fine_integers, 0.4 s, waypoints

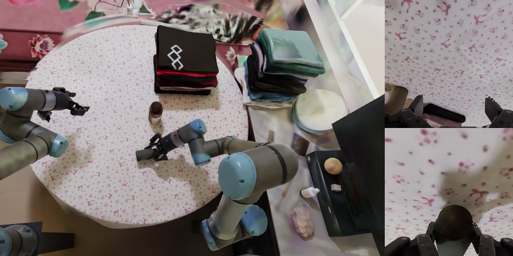R 351 -59 13, -15 68 -72, -98 -20 1, 52. L 554 235 153, 43 -49 -76, 76 65 1, 87. Camera -8 2 1128, 39 -24 -89, -10 -97 21
35050,-5865,1299,-19658,16092,8085,5240,55441,23479,15277,10316,22483,-3709,8694

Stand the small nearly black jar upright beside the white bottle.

35744,-9448,17164,-19657,16052,8031,1214,55440,23471,15281,10295,22494,-3696,8760
